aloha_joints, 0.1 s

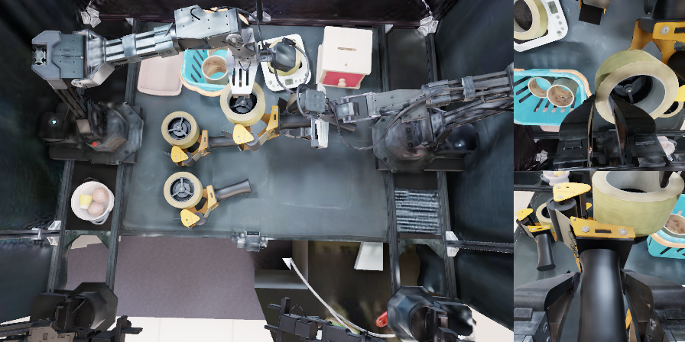R joints 3 -24 45 -15 13 15, -16 -76 213, 0 81 -58, 100 2 3, 42. L joints 9 14 -24 0 95 7, 72 37 264, 3 -7 -100, -100 -2 -3, 18. Camera -280 -4 959, 18 0 -98, 3 -100 0
[0.162, 0.253, -0.418, 0.005, 1.652, 0.128, 0.28, 0.054, -0.410, 0.788, -0.260, 0.225, 0.265, 0.65]

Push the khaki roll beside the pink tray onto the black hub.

[0.113, 0.243, -0.375, 0.079, 1.621, 0.091, 0.00, 0.056, -0.409, 0.787, -0.288, 0.218, 0.294, 0.49]
